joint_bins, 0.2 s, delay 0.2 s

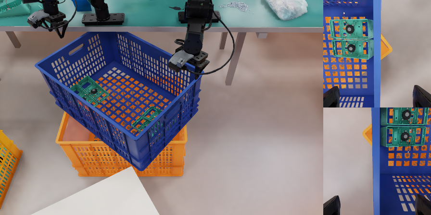R joints 169 117 83 -48 3 29, -401 -144 36, -13 8 -99, 64 77 -2, 75. L joints 123 77 38 -42 -3 -18, -132 420 40, -13 12 -98, 63 77 1, 76. Camera -1089 -42 704, 62 0 -79, -2 -100 -2

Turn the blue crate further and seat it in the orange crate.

128 128 128 128 128 128 196 129 127 128 128 128 129 197
